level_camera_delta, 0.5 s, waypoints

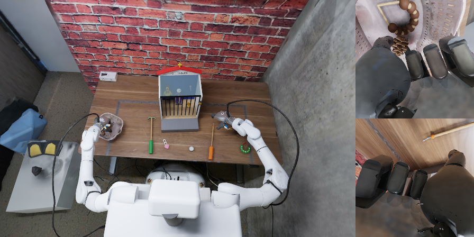R 300 1308 643, -10 99 8, 28 11 -95, 71, tips -28 -117 251, -28 -201 251, -3 -137 150, 18 -140 143, 34 -152 127. L -477 1397 641, -1 100 0, -31 0 95, 25, tips -44 149 236, -45 183 237, -19 146 142, 0 151 132, 19 159 122. Camera 1457, 2 89 46, 100 -2 0

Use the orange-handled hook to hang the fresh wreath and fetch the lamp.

R488537415552440436493t501498500i501504500 L508481498499501499522t495490503i497508502
